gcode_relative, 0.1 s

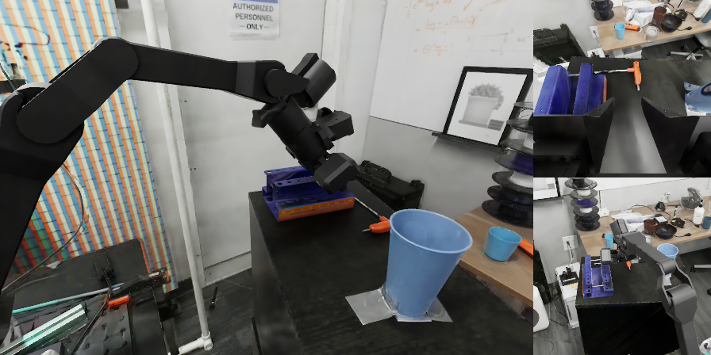R 558 33 112, 62 -14 -77, -23 -97 -2, 39. Camera 227 -304 337, 43 80 -43, 88 -48 -1

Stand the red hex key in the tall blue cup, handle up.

G91 G1 X13.6 Y-13.8 Z-10.5 A-0.4 B-1.2 C0.8 S39.5
